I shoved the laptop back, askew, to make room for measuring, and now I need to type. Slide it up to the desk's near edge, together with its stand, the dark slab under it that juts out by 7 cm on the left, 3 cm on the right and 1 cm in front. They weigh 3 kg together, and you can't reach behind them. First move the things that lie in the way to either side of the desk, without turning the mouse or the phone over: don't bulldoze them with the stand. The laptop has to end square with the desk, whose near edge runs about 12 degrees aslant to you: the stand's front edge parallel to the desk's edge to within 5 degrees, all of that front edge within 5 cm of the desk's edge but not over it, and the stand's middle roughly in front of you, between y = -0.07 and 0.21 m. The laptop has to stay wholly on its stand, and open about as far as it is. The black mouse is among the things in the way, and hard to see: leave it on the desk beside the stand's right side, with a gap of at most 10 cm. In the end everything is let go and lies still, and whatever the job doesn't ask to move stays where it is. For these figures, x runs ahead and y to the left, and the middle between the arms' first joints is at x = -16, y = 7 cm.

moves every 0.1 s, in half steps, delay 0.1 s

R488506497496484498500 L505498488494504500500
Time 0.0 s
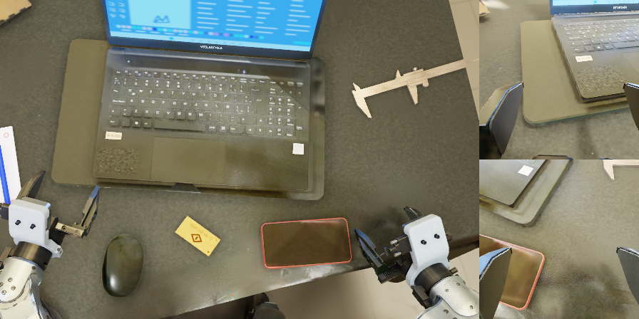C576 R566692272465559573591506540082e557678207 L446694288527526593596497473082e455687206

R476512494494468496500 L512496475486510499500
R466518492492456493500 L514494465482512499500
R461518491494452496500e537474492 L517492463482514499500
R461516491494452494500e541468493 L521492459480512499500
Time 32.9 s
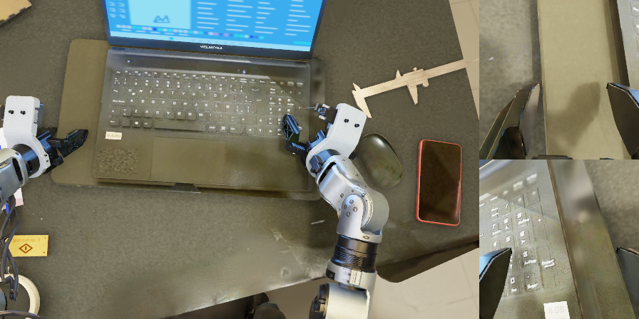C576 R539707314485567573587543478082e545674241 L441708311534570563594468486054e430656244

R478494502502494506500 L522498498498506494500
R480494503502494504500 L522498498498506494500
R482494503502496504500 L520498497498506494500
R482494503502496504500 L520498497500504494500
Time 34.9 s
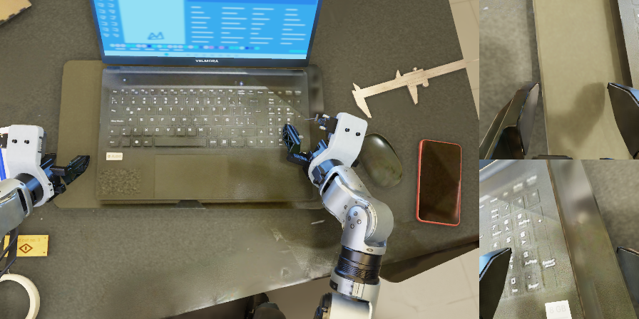C576 R540706309483567573589542483082e547675237 L443709299529572563595471488056e422655232

R479496460499478508500 L561490422501510486500e482496443
R479496460499478508500 L561488422501510484500e484494441
R477496458499476510500 L560484422501510486500
R475498456499476510500 L558484420501512486500
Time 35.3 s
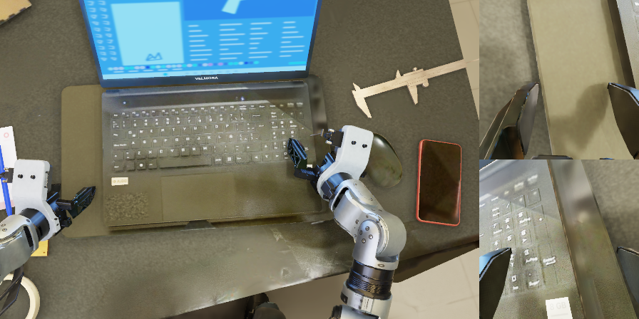C576 R542706304478567571591541489082e550676232 L446710286530573562595471489056e419653222

R473498456499476512500 L558482420503510486500
R473498456499476512500 L557482424505508486500
R473498454497476512500 L557480428505508486500
R473500454497476512500 L555478432507510486500
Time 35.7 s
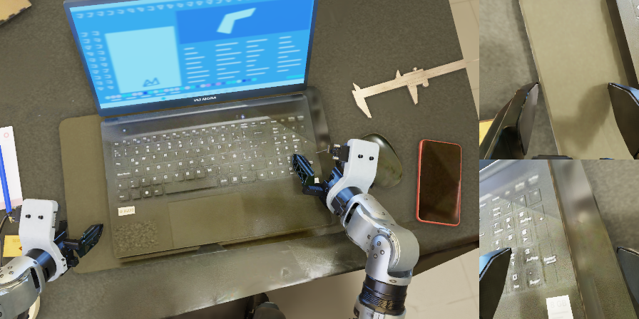C576 R544706298473567570591541497082e555676228 L450710271530574560595470489056e417647214

R468500466497480512500 L547478457507512488500e500490474
R468500468497480512500 L547478463507512488500e500496474
R468500468497482514500 L544478467509512491500
R468500468497482514500 L545478463509514491500
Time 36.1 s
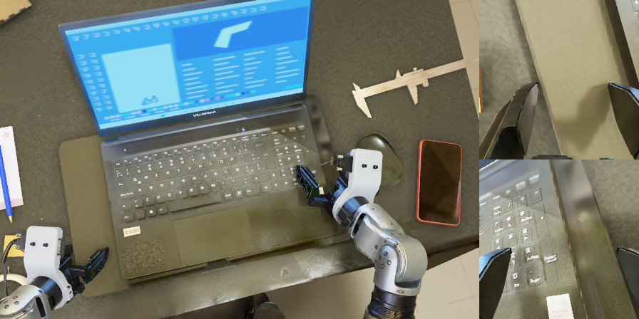C576 R545706294470567568592540502082e557676225 L452710262531575559595469490056e416644210

R470500470497482514500 L540478471509512491500
R472500470497482514500 L536478474509512491500
R474500472495484514500 L534478476509512491500
R476500474495486514500 L531478482509512491500
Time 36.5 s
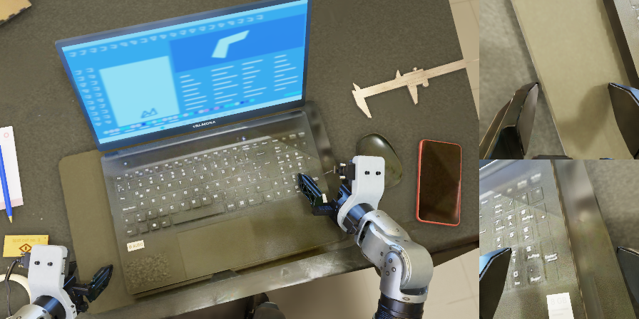C576 R546705291466567566592540507082e560675223 L454710256531575558595469489056e417642208

R475502478495490514500 L529478492509510491500
R477502478497490514500 L526478494509510491500
R481502479497490512500e513492487 L527478492509510491500
R484504477495490512500e515492485 L525478490509510491500
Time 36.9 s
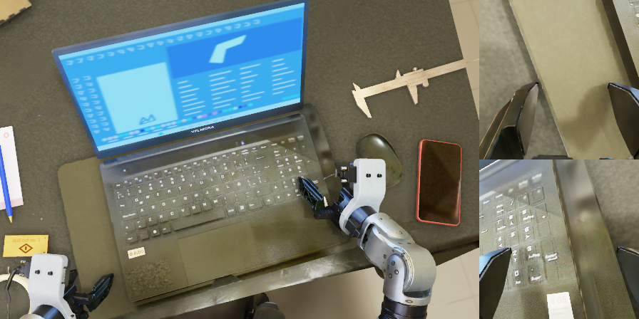C576 R546705290464566565591541509082e561674222 L454710252532575558594469489056e417641207

R486504477495490510500 L525478492509510491500
R485504483495494510500 L524478498511508493500
R485504483495494510500 L524480502511508493500
R485504485495496510500 L524480506511508493500
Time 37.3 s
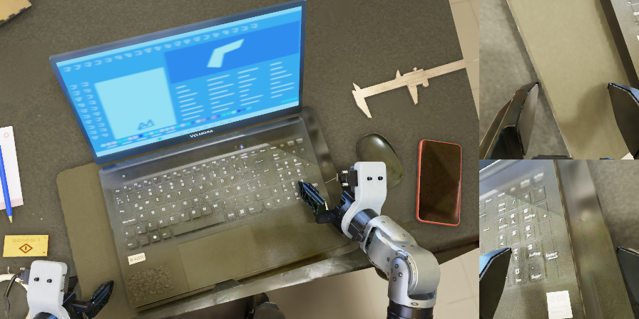C576 R545705288461566564590542511082e563673220 L455710250533575557594468488056e417639206

R485504485495496510500 L524480506509508493500
R487504485495496510500 L524480506509508493500
R485504485495496510500 L524480506509508493500
R485504485495496510500 L524480506509506491500
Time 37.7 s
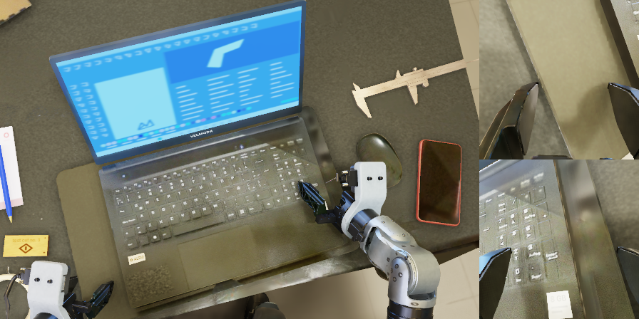C576 R545705288461566564590542511082e563673220 L455710250533575557594468488056e417639206

R485504485495494510500 L524480506509506491500
R485504485495494510500 L524480506509506491500
R487504485495496510500 L524480506509506491500
R485504485495496508500 L524480506509506491500
R485504485495496508500 L524480506509506491500
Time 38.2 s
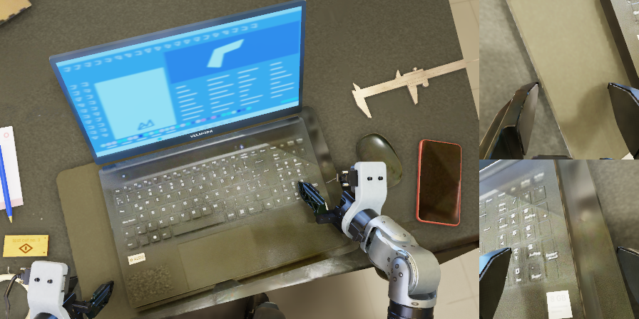C576 R546705288461566564590542512082e563673220 L455710250533575557594468488056e417639206

R487504485495496508500 L524480506509506491500
R487504485495496510500 L524480506509506493500
R485504485495496510500 L524480506509506491500
R485504487495496510500 L521480513509508491500
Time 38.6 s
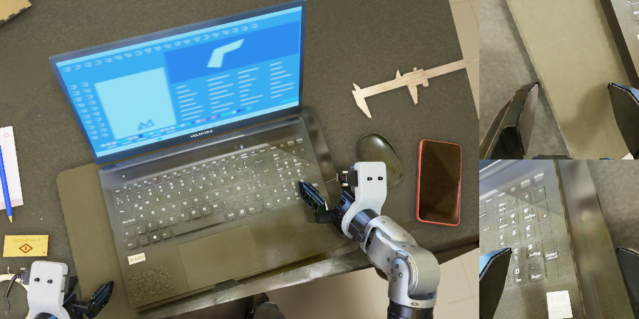C576 R545705288461566564590542512082e563673220 L455710250533575557594468488056e417639206

R485504489495496510500 L521478519509508491500
R485504491495498510500 L519478519509508491500
R485504491495498510500 L519478521511508493500
R484504493495498508500 L518476525513508493500
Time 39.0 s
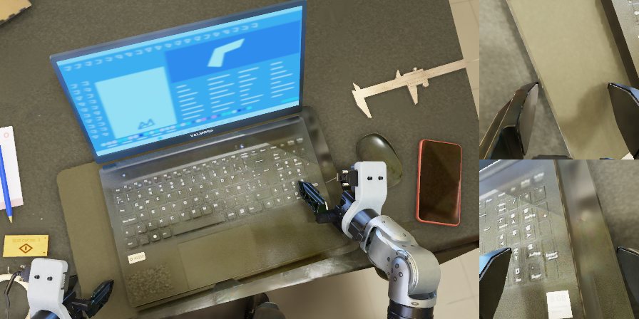C576 R546705289461566564590542511082e563673220 L455710251533576556594468488056e417639207

R484504493495498508500 L516476527513508493500
R484504493495498508500 L516476525513508491500
R484504493495498510500 L516476527513508491500
R484504493495496510500 L518476525513506491500
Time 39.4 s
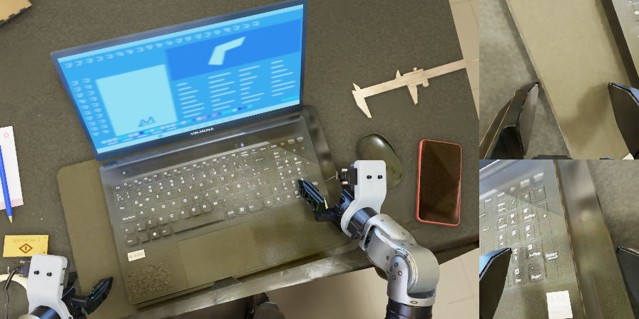C576 R546705289462566565590541510082e563673221 L454710252534576555594468486056e417639208

R485504491497496510500 L519476521513506493500
R483504489497496510500 L519476517513506493500
R483504489497496508500 L519476515513506493500
R485506487495496508500 L519476517513506493500
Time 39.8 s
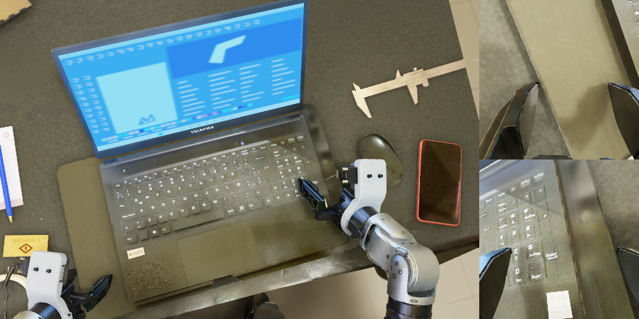C576 R546705289462566565590542510082e562673221 L454710253534576555594468486056e416639208

R483506487495496508500 L519476517513504491500
R485504487495496508500 L519476515513504491500
R485504489495496508500 L519476517513504491500
R485504489495496508500 L519476517513506493500
R485504489495496508500 L519476517513506493500
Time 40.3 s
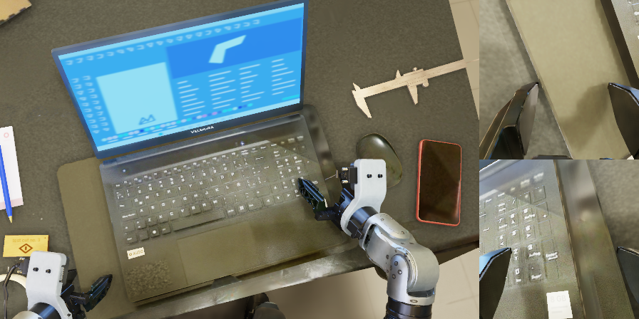C576 R545705289462566565590542510082e562673221 L454710253535576555594468486056e417639209

R485504489497496510500 L519476517513506493500
R485504489497496510500 L519476517513504493500
R485504489497496508500 L519476517513504493500
R485504487495496508500 L519476517513504493500
R499504492495496508500 L507474511513504493500
R512500495495496508500 L494472506513504493500
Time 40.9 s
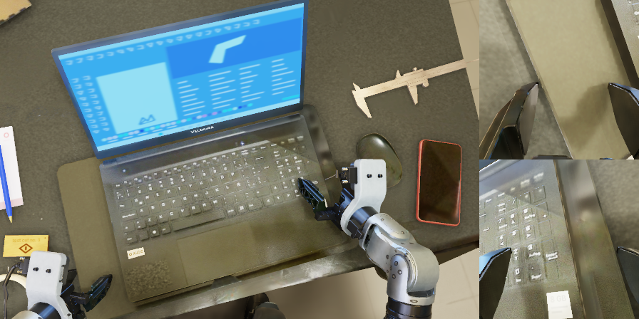C576 R546705289462566565590542510082e563673221 L454710253535576555593467486056e417638208

R522480500496500504500 L484454505514502497500
R532460502498506498500 L476440506512498505500
R536432504501512490500 L473416514513494515500
R545416509503518480500 L473410512510494523500
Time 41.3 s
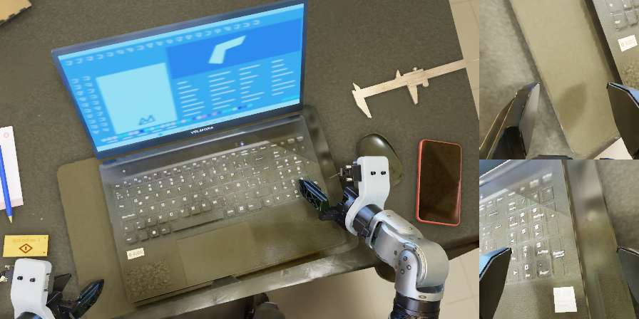C576 R545701289457566561588546513082e564672224 L452702252536572559592465486054e418632204

R546446503499518482500 L484442503505496518500
R536478494497514490500e506492504 L492476499501500512500
R534502494497512492500e513494489 L494502498498500506500
R530502498498510494500 L488508495496496506500
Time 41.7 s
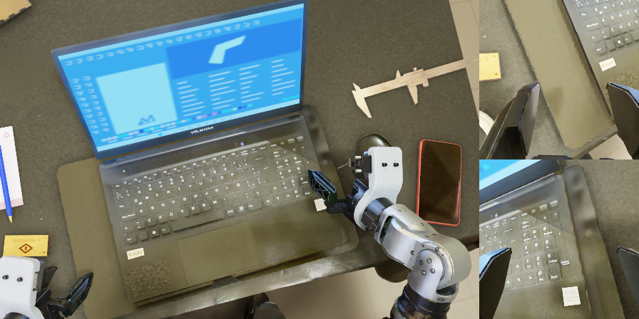C576 R547692290463568564591541510082e563671228 L450692253532571563595471485054e421628194

R528504500498510494500 L488510493496496506500
R532506500498510494500 L488510493496496506500
R526504502500510496500 L490508495
R516502501500506498500 L494504498
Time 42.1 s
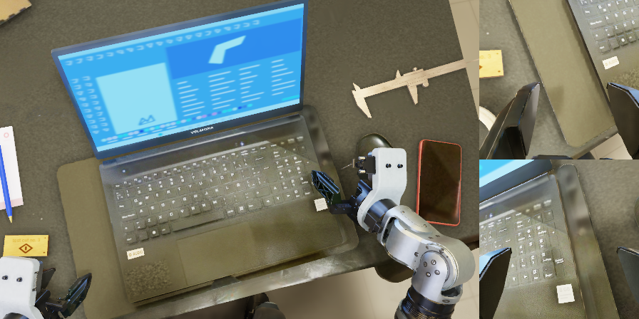C576 R549692290465568564592539507082e564670227 L450692253530572562595472486054e421628194

R508500501 L496504498
R504500500 L496502500
hold
hold
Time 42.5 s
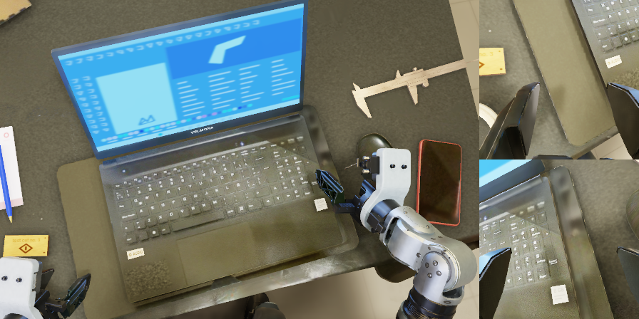C576 R550692290467569565592539506082e564670227 L449693253529573562595473488054e421628194

hold
hold
hold
hold
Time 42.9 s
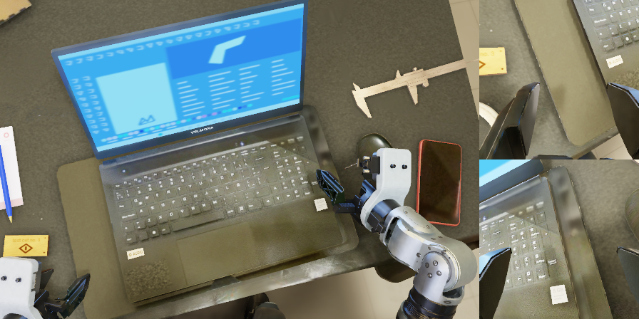C576 R551692290467569565592539505082e564670227 L449693253529573562595473488054e421628194

hold
hold
hold
hold
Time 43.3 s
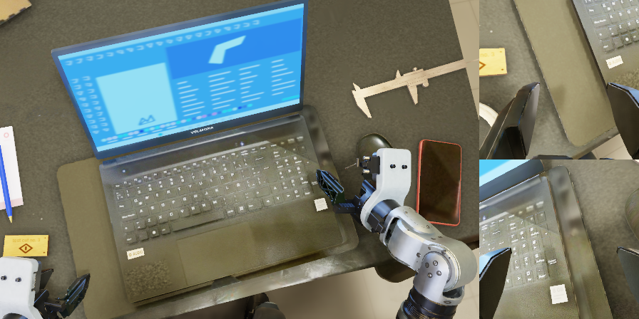C576 R551692290467569565592539505082e564670227 L449693253529573562595473487054e421628194

hold
hold
hold
hold
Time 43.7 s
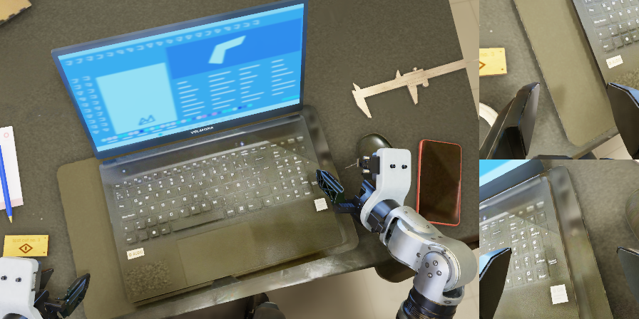C576 R550692290467569565592539506082e564670227 L449693253529573562595473487054e421628194

done
